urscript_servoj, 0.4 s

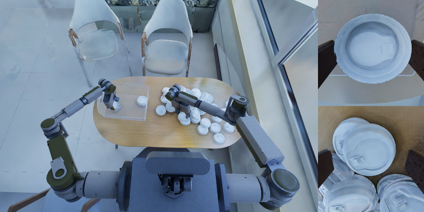R joints -23 99 -44 -108 -91 94, 500 -109 54, -16 -21 -96, 60 75 -26, 84. L joints 21 53 -71 -78 73 58, 568 403 62, 0 0 -100, -100 7 0, 81. Camera -18 35 1268, 43 2 -90, 3 -100 -1
servoj([-0.4094, 1.7277, -0.7693, -1.8866, -1.5945, 1.6358]) # right
rq_move(0) # right
servoj([0.3586, 0.9297, -1.2344, -1.3638, 1.2745, 1.0204]) # left
rq_move(10) # left

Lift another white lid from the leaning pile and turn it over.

servoj([-0.4272, 1.7263, -0.7624, -1.9019, -1.5807, 1.6360]) # right
servoj([0.3679, 0.9353, -1.2234, -1.3604, 1.2658, 1.0261]) # left
rq_move(131) # left
